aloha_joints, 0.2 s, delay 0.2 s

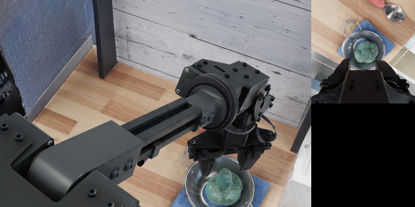R joints -12 8 20 3 60 -49, 303 -61 100, 0 1 -100, 57 -82 -1, 41. Camera 0 -115 626, 53 26 -81, 44 -90 0
[-0.205, 0.138, 0.355, 0.053, 1.054, -0.851, 0.81]

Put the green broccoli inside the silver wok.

done
